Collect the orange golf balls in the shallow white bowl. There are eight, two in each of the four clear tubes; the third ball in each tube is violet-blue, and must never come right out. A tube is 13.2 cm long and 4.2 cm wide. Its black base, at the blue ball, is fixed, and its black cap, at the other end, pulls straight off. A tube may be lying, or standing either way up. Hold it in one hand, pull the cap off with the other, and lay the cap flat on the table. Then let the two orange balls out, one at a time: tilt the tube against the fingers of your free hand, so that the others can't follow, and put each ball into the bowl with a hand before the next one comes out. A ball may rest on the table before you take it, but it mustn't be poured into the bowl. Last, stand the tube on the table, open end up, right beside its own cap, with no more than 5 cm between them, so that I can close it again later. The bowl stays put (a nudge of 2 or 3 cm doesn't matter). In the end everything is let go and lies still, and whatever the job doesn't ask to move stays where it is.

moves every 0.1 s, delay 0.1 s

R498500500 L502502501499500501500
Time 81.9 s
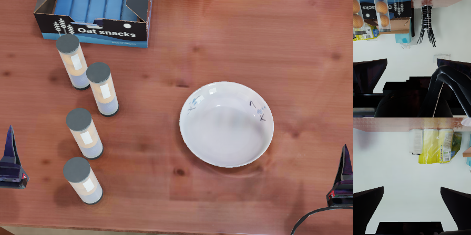C564 R576644310499510600400498499088 L427640316503504600400496503088

R496499499 L504503503498501502500
R491498498 L506506504493503507500
R488498498500499500500 L509507505489505512500
R481497496499498501470 L512511505483510519500
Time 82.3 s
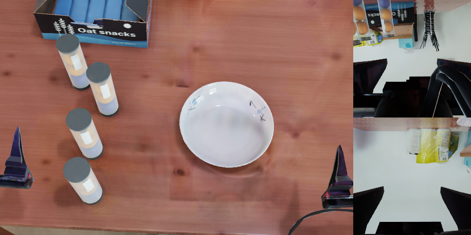C564 R572644309497510599400499497088 L430642317507513599401490509088

R475496495499496501470 L512514504477515523500
R467494493499493500483 L513516501474521523482
R461492492499491500500 L514518499474525522482
R452488491500488501500 L515521496474530518489
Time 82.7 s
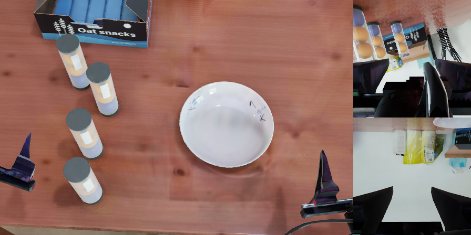C564 R558642307485512598401501484059 L434647319520547586412470537072

R446487490500487502500 L515521493475532514500
R442485489500485502500 L516521489478535507500
R440484489500484502500 L516521486480537502500
R444485490500485503500 L516520483484537495500
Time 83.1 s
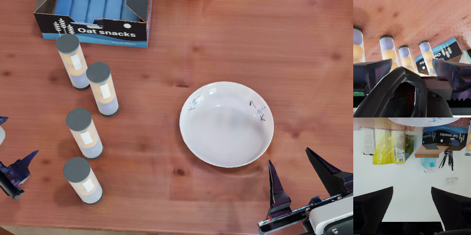C564 R535638303464515592407502463059 L439656317542573554439478576071

R448486490500487503500 L516519481487537489500
R458489491500491503500 L516517478492533480500
R466491493500494502500 L515514476496530474500
R478494496500497502500 L515511476502522470500
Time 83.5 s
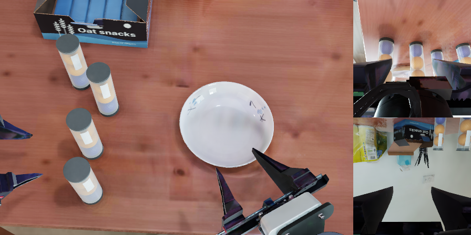C564 R519635300452515587413502451059 L442663311568570523469498595071

R487496498 L514509477506515467500
R495499499 L515508479509506470500
R498499499 L516507481510499473500
L516504489508497482500
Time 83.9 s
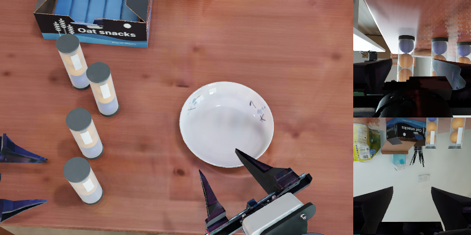C564 R515634300450514586414501450059 L447670302593534513485503599071

L515502495505497490500
L512500500502498496500
L508500501499499497500
L504498501498499498500
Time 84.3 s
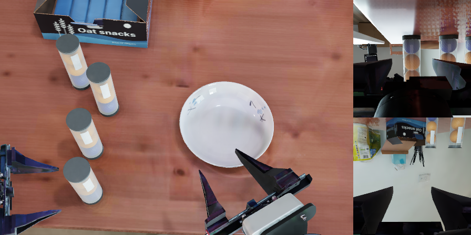C564 R515633300450514586414501450059 L452671301595527516484498599071

L503497499498498498500
L502497499498498498500
L501497499498499497500
L501497499498499497500
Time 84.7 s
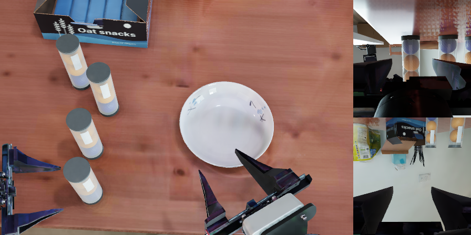C564 R515633300450514586413500450059 L452671301595527517483497599071

L502497497497499497500
L501498498
hold
hold
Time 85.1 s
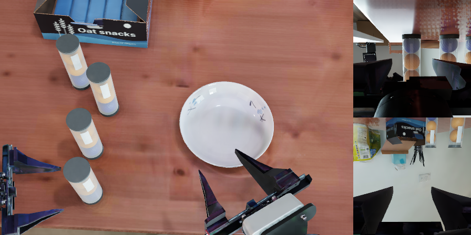C564 R515633300450514586413500450059 L452671301595526517483500598071

hold
hold
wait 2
L508502502
L515503504
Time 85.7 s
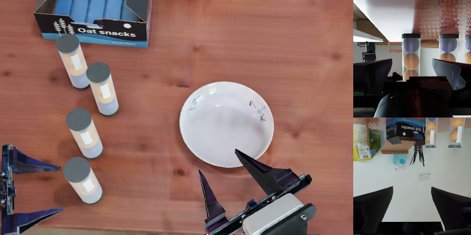C564 R514633300450514586413500450059 L453671300595525517483501598071

L521505508
L524507510
L521506511
L517504513
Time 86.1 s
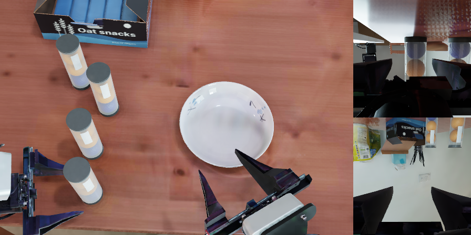C564 R515633300450514586413500450059 L462674301595526515484501599071

L511501511501498500460
L505499509501499500460
L501499506501499501460
L501500503501500501460
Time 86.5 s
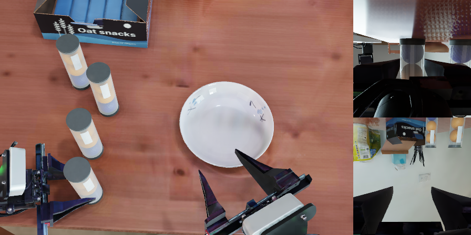C564 R515633300450514586413500450059 L465674303595525516483502598041

L501500503502500501460
L500500503502500501460
L500497502
L500493502
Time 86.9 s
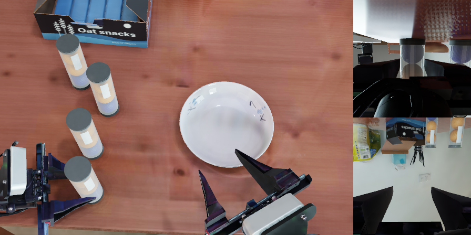C564 R515633300450514586413500450059 L465674303595526517483501598041

L501484501
L502476500502501500490
L509474499509502506490
L515475499517503512490
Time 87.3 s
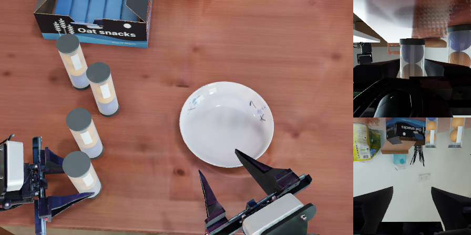C564 R515633300450514586413500450059 L466667303594529517484495599041

L520478502525504517490
L523480505530505521490
R501496500 L525482509532504523490
R501492499 L525482512534504524490
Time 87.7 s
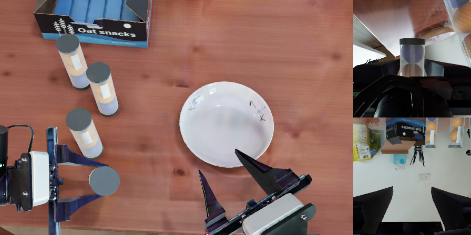C564 R514633300450514586413500450059 L476660302586545523498457590041

R502483497 L526483516535504524490
R504477495 L527483519536504524490
R501490501 L533482532527502517490
R496508508499500497500 L539480543518500509490
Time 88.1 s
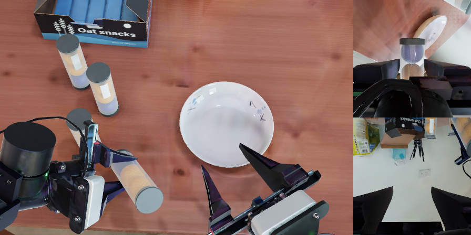C564 R515625299450512586413499450059 L485657306575557535520431570041

R492523513 L535480548511499502490
R489526515 L528483547507500498490
R490518513 L519488541505500497490
R491506511 L514490535504500497490
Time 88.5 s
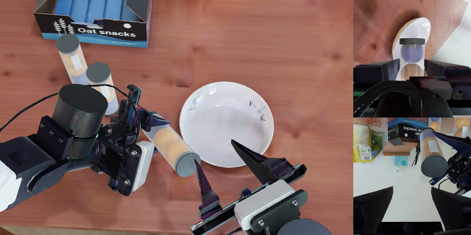C564 R513634304452516586413501451059 L497654321570558540525426563041

R493498508 L510490524503501496490
R494499506 L507490517503501496490
R497500503 L506490509503501497490
L505490506503501497490
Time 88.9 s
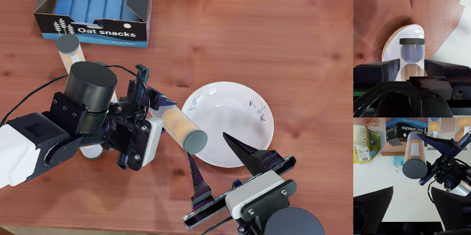C564 R511635307451514586413500451059 L499654329571558541525426563041

L504491504503501497490
L504492504503501497490
L504492504503501497490
L504492504503501497490
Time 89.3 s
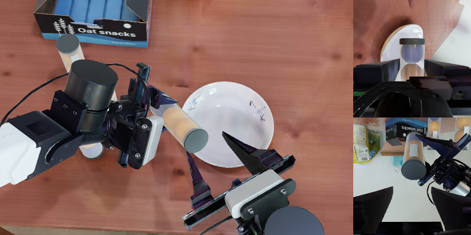C564 R511635307451514586413500450059 L499653329571557541524426562041

L503493503502500498490
L502495502
L501497501
hold
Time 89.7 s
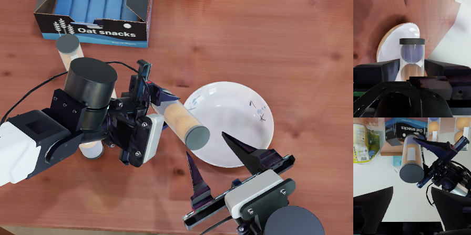C564 R510635307451514586413501450059 L500652330572555541523424561041

hold
R497502504
R495503508
R494504511501500501500
R493504512
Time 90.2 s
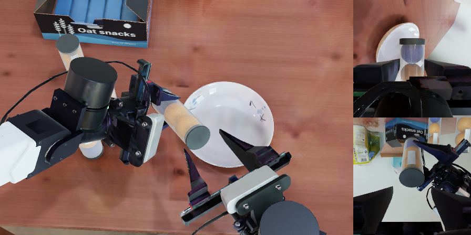C564 R510637309451515586413501450059 L500652330572555541523424561041

R494503510
R495501507
R497499503501500501460
R498499501501500501460
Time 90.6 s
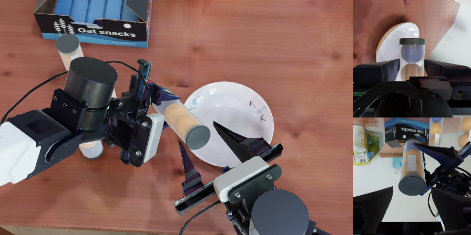C564 R508638313451514586413500450045 L500652330572555542523424561041

R499499501501500501460
R499499500500500501460
R501498498500500500460
R502497495
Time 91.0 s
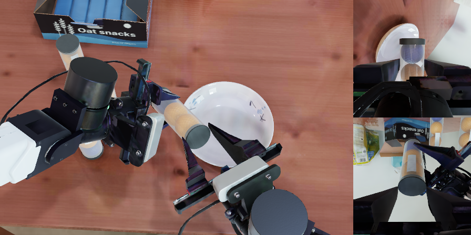C564 R508638313451513586413500450044 L500651330572555542523424561041

R505494491
R508492487 L498502502
R513491492499500500490 L496503504
R518490498498502501490 L492504508501495503490
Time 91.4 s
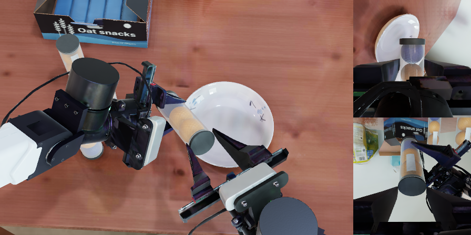C564 R510635309450513586414501449044 L501651329574554540523424560041

R527495516492505499490 L496503503
R533502531486507496490 L505501494499504499490
R537513543478511494490 L505499495500504499490
R537522548471513493490 L503497497502503500490
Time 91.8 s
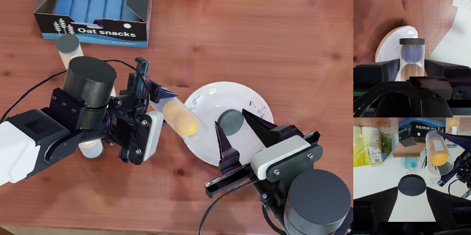C564 R521631318458522588409497458044 L499652331571555543523424561041

R537532550468515493490 L501494500506502503490
R536537549467515494490 L499491502509501505490
R534541546468516495490 L497488504512500508490
R533542543469516495490 L497486506514499509490
